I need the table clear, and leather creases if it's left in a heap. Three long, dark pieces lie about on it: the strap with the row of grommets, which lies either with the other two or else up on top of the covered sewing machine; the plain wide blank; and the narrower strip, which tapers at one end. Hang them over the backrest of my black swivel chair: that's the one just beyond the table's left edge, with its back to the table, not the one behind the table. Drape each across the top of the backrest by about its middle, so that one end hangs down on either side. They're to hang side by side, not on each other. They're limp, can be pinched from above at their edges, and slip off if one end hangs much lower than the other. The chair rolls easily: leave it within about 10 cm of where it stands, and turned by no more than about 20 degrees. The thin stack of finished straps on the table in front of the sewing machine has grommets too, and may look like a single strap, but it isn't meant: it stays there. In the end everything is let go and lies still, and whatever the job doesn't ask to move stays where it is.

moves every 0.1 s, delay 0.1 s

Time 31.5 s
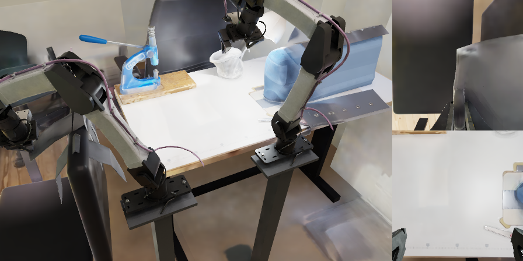C540 R533629511482590539591501541090 L371679435496595530595495529009

L494514514506502506492
L496510515506502506492
L499510515506502505492
L499506515505501505492
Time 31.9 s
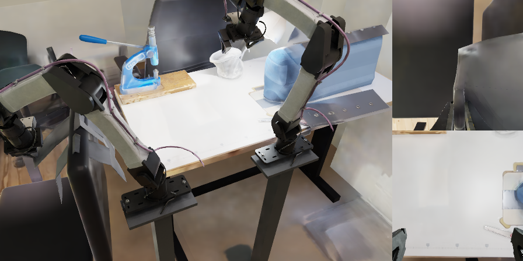C540 R533629511482590539591501541090 L372684435496595531596495529009

L497502515506501506492
L497501514506501505492
L498502514505501504492
L499503514505500504492
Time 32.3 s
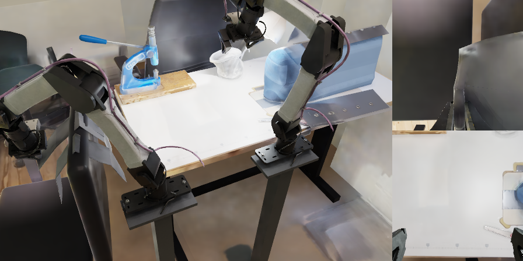C540 R533629511482590539591501541090 L373686436495595531596496528009

L499502513505500504492
L498500512505500504492
L495497511505500504492
L494496511505500504492
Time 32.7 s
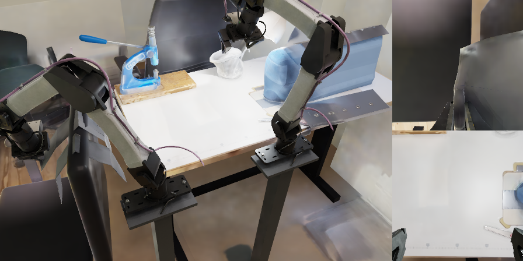C540 R533629511482590539591501541090 L374688436494595531596497528009

L495496511505500503492
L496496511505500503492
L497497510505501503492
L498498508504501502492
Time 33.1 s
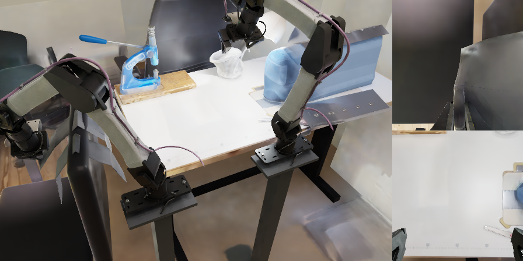C540 R533629511482590539591501541090 L373687438492594533596498528009

L499498505
L500499503
hold
hold
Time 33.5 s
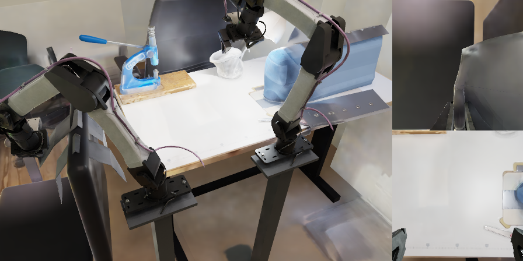C540 R533629511482590539591501541090 L372687439491593536596499528009

hold
hold
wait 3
L501500499499500499530
L501500499499500499530
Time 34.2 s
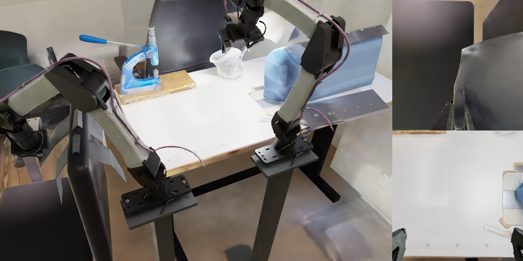C540 R533629511482590539591501541090 L372687439491593536596499528012

L501500499499500499522
hold
hold
hold
